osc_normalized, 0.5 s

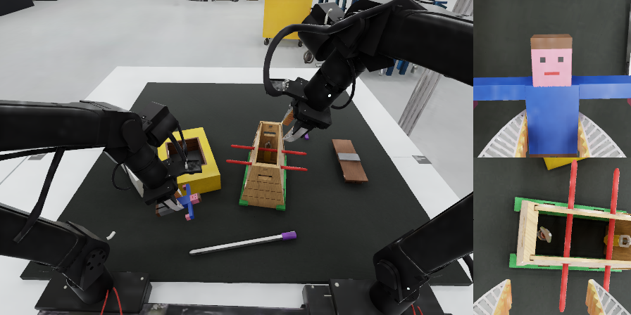R 245 -96 261, 23 40 -89, 97 -4 23, 41. L 173 145 100, 8 -34 -94, -97 -25 1, 25. Camera -208 -4 563, 76 3 -65, 4 -100 0

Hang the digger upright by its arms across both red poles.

[-0.211, 0.138, 0.140, 0.259, -0.025, 0.125, 0.07, 0.055, -0.282, 0.227, -0.361, -0.171, -0.154, 1.00]
